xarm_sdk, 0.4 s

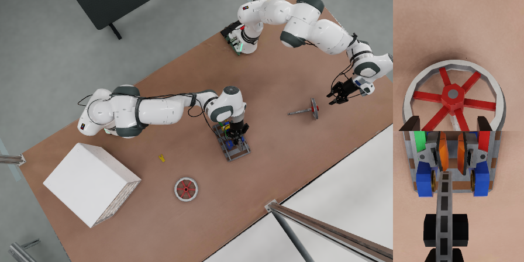R 518 31 237, 52 -9 -85, 19 98 1, 13. L 632 647 169, 4 -44 -90, 76 -56 32, 52. Camera 547 -258 1466, -16 9 -98, 56 83 -1
right.set_servo_cartesian([517.8, 31.0, 236.7, 179.2, 32.0, 168.4])
right.set_gripper_position(126)
left.set_servo_cartesian([632.0, 647.0, 168.6, 160.6, 18.3, 47.2])
left.set_gripper_position(496)

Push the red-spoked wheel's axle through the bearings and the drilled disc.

right.set_servo_cartesian([512.4, 39.5, 216.5, 179.2, 29.4, 169.3])
right.set_gripper_position(1)
left.set_servo_cartesian([632.0, 647.2, 168.7, 160.7, 18.2, 47.2])
left.set_gripper_position(498)
